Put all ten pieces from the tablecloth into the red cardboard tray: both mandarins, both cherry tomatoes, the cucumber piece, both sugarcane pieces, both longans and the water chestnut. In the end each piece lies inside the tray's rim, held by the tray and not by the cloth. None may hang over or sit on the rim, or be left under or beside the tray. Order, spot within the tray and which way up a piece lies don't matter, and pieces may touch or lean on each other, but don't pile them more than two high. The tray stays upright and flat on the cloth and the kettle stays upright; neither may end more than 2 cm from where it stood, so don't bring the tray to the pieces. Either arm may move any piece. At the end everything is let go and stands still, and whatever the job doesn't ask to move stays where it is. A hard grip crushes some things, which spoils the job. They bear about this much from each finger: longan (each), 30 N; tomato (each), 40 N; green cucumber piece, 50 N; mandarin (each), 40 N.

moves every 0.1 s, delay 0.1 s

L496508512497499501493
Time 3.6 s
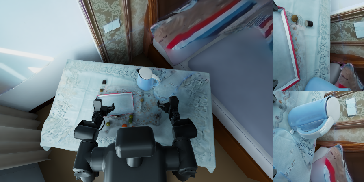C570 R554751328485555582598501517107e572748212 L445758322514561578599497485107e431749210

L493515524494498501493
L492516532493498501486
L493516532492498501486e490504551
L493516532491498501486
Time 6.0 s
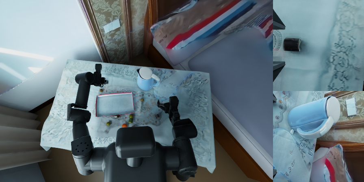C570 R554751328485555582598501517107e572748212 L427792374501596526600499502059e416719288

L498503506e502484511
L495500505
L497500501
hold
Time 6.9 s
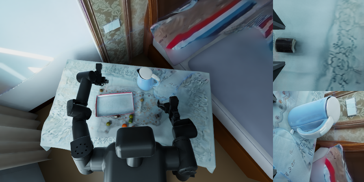C570 R554751328485555582598501517107e572748212 L426797376501597525600499502059e419714293

L499509503
L500507503
L500506503
L499506502
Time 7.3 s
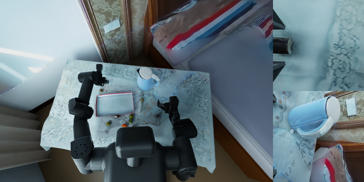C570 R554751328485555582598501517107e572748212 L426800377501597525600499502059e422714294

L499506502
L500505501500500501493
L501503501500500501493
L500501501500500500486
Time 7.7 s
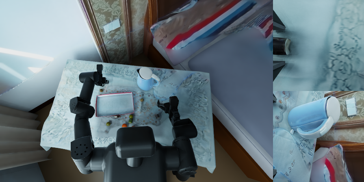C570 R554751328485555582598501517107e572748212 L426803378500597525600499502055e424713295

L500500501500500500486
L499500501500500500486
L500500501500500500486
L500499501500500500486
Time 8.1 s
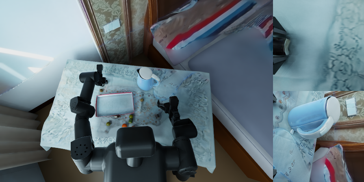C570 R554751328485555582598501517107e572748212 L426803378501597524600499502037e424713296

L501500500500500500486
L500500500500500500486
L500500500500500500493
L500500500500500500493
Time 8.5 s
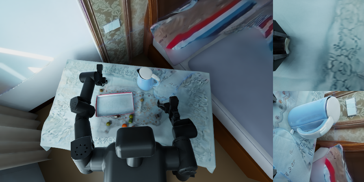C570 R554751328485555582598501517107e572748212 L426803378500597525600499502030e424713295

L500500500500500500493
hold
L501484481
L503467463
L500464454e456536453
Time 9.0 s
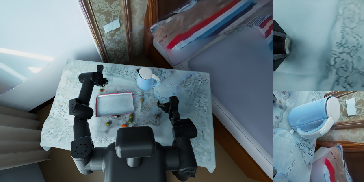C570 R554751328485555582598501517107e572748212 L427798373499597524600500503030e420716291

L502469455
L502483458
L501491463
L500499463e475508468
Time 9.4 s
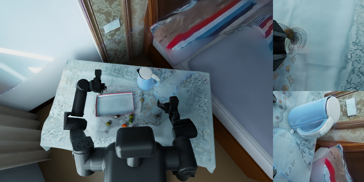C570 R554751328485555582598501517107e572748212 L429787356500597525600499502030e408728274

L501504463e471502468
L499512462
L502516467
L500512479
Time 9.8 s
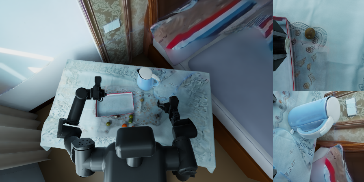C570 R554751328485555582598501517107e572748212 L430789342500597525600499502030e400731262

L499513488e491498489
L500515493e493498492
L500516492
L501511494
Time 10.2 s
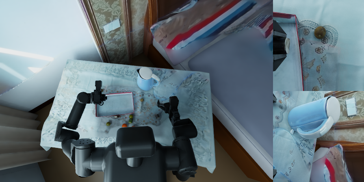C570 R554751328485555582598501517107e572748212 L430794338500597525600499502030e398732257

L501509497
L501509500
L501509500
L500508500
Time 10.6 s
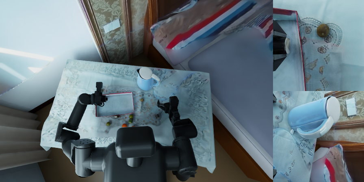C570 R554751328485555582598501517107e572748212 L430798337500597525600499502030e399732256

L500507501
L500506501
L500505500500500500514
L500503501500500500513
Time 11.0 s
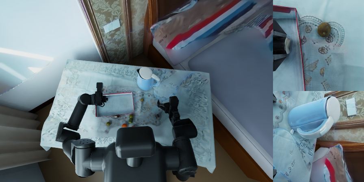C570 R554751328485555582598501517107e572748212 L430801337500597525600499502031e399733256

L500502500500500500510
hold
hold
hold
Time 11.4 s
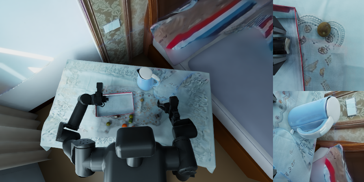C570 R554751328485555582598501517107e572748212 L430801337500597525600499502042e399733257

L499485503
L498470507499500500500
L492468520497500500500
L488475528495499500500
L488487531495499501511
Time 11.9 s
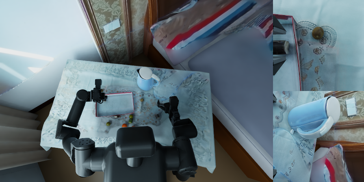C570 R554751328485555582598501517107e572748212 L428792341501598521600499502042e399729263

L490495529495500500511e508477536
L492499522496500500508e505477530
L490500518497500502500
L493503513
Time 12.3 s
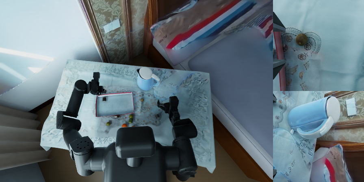C570 R554751328485555582598501517107e572748212 L424791351501599514600499503052e402722276

L497503511498500500500
L497503508
L497501507e500486510
L497502506499500500500e499486510
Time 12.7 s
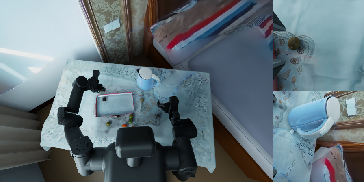C570 R554751328485555582598501517107e572748212 L424792355502599512600498503053e405718282

L494502506
L496502506499500501500
L498501506
L499500503
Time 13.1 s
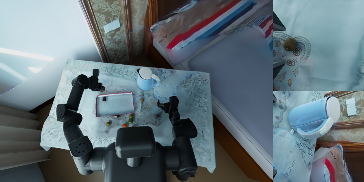C570 R554751328485555582598501517107e572748212 L422793358501599511600499503053e405715284

hold
Le499495503
Le499495503
L497499500
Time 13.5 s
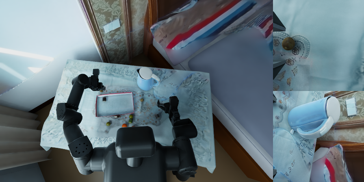C570 R554751328485555582598501517107e572748212 L422793358501599510600499503053e406714285

hold
hold
hold
hold
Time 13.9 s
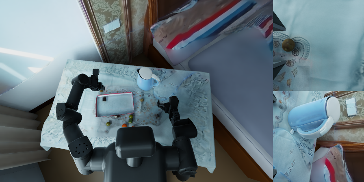C570 R554751328485555582598501517107e572748212 L422793358501599510600499502053e405714285

hold
hold
L500508502
L500514503
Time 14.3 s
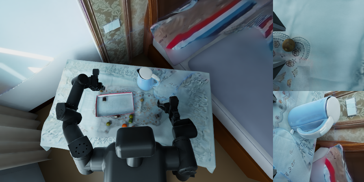C570 R554751328485555582598501517107e572748212 L421794358501599511600499502053e406714285

L500515501
L500512501
L500510501
L500508501
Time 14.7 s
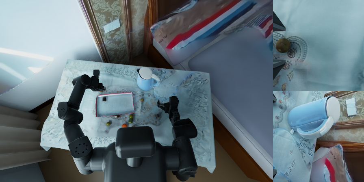C570 R554751328485555582598501517107e572748212 L421799359501599511600499502053e407714286

L500507500
L500507500
L500507500e503496504
L500506500499500500493e503495504
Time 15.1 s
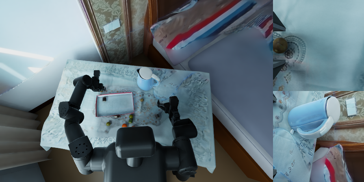C570 R554751328485555582598501517107e572748212 L422802359501599511600499502053e408714287

L497504500499500501493
L498502500500500501486
L500501500500500500486
L500501500500500500486
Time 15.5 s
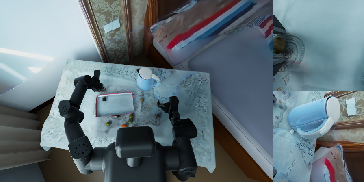C570 R554751328485555582598501517107e572748212 L421803359501599510600499502041e409713288

L500501499499500500486
L500501499499500500486
L500500500500500500486
L500501500500500500486
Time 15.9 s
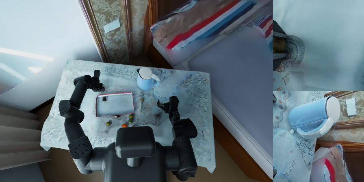C570 R554751328485555582598501517107e572748212 L421803359501599510600499502029e409713288

L500501500500500500493
L502479490502499500493
L504457481505498500493
L504461474508497499490
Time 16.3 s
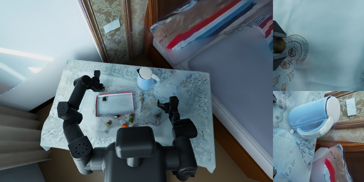C570 R554751328485555582598501517107e572748212 L422797357500599512600500504029e405714284

L506475471509497499490
L508491464508497500490
L508498463509497500490
L509507462509497500490
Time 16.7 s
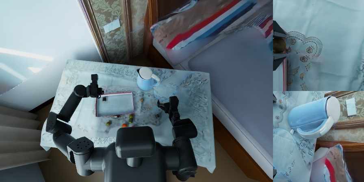C570 R554751328485555582598501517107e572748212 L425787346498597525600499510029e390717266

L508512463508497501490
L506509476504499500490
L504512481503500500490
L502513485505498500490e497506481
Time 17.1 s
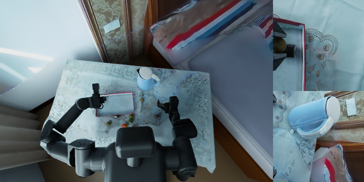C570 R554751328485555582598501517107e572748212 L427791335495593536599500514029e384718251

L505516480503499500490e499508480
L503510488
L503508492
L502508495
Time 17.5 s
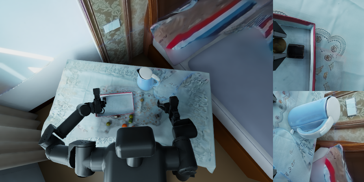C570 R554751328485555582598501517107e572748212 L428795329495592538599500514029e384720246

L503509494
L503509494
L502507494
L502507495
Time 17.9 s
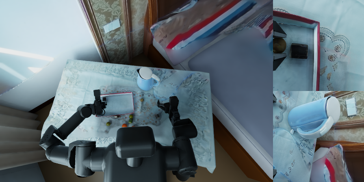C570 R554751328485555582598501517107e572748212 L429798328495592538599500515029e384720245

L502506496
L502505497
L501504498500499500514
L500504499500499500513
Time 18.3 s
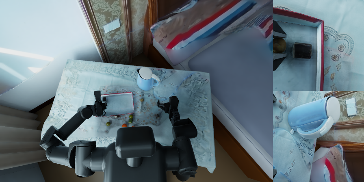C570 R554751328485555582598501517107e572748212 L429800326495592538599499515030e384721244

L500504499500500500510
L500502499
hold
hold
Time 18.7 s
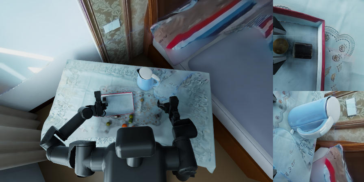C570 R554751328485555582598501517107e572748212 L429801326495592538599500515040e383720243

hold
L505485481499503500500
L510469463498505500500
L510473460497508500500
L510485464497510499500
L509494465496511500517
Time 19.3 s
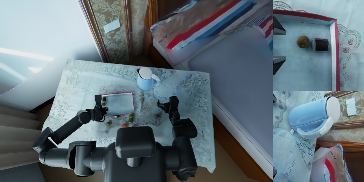C570 R554751328485555582598501517107e572748212 L433793314498593536600499507040e379713240

L509498465496511500517
L509501464495512500512
L508502463495511501500
L506501477497507501500
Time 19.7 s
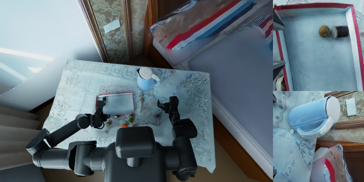C570 R554751328485555582598501517107e572748212 L437792300504595530600499491057e375707237

L506501481498506500500
L505501481498506500500
L505501479498505501500
L504501484498504501500
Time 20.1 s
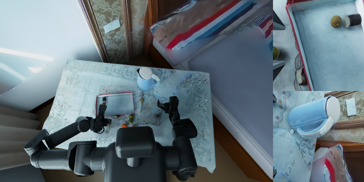C570 R554751328485555582598501517107e572748212 L440792292505596527599499483057e374704236

L503501487498503500500
L502500489
L502500490500502500500
L502500492500502500500
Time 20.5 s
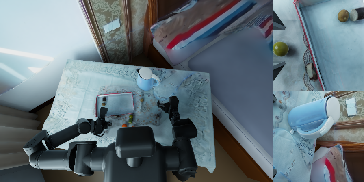C570 R554751328485555582598501517107e572748212 L441792287506597525598499480057e374703235

L502500492499502500500e500502496
L502500493e501503496
L502500494500502500500
L502500495
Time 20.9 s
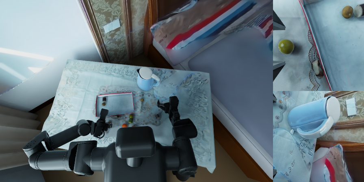C570 R554751328485555582598501517107e572748212 L442793284507597524597499477057e374703234

L501500497
hold
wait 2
L501507502
L501514503
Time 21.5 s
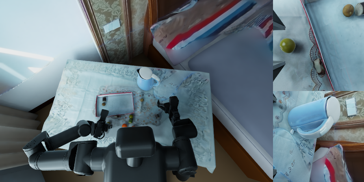C570 R554751328485555582598501517107e572748212 L442793284507597524597499476057e374704234

L501515504
L500512504
L501509504
L500508503
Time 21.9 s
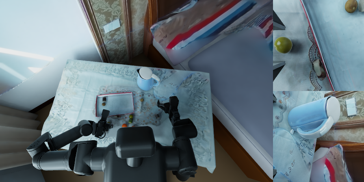C570 R554751328485555582598501517107e572748212 L443798284507597524597499476057e376708233

L500507503
L500506503
L500506503
L500505503500500500493
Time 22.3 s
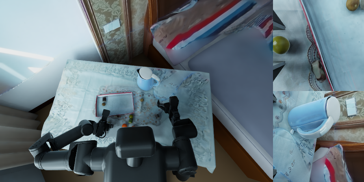C570 R554751328485555582598501517107e572748212 L443801285507597524597499476057e377711233

L500504502500500500493
L500502502500500500486
L499501502500500501486
L499500502500500501486
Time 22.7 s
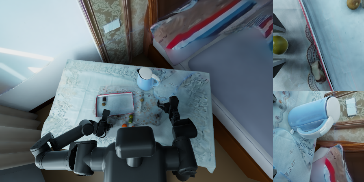C570 R554751328485555582598501517107e572748212 L443802286507597524597499476045e377712233

L500500501500500500486
L500500501500499500486
L500500501500499500486
L500500501500500500486
